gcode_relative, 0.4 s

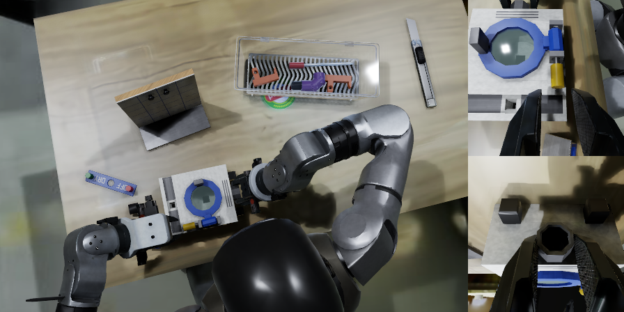R 169 -23 48, 13 49 -86, -97 26 0, 26. L 156 108 94, -18 -69 -70, -97 25 0, 23. Camera 100 19 931, 15 -8 -99, -46 -89 0

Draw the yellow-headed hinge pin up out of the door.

T1 G91 G1 X0.0 Y0.0 Z0.0 A0.0 B0.0 C0.0 S0.0
T2 G91 G1 X-3.1 Y-4.5 Z-6.6 A-0.2 B-0.4 C0.3 S22.7
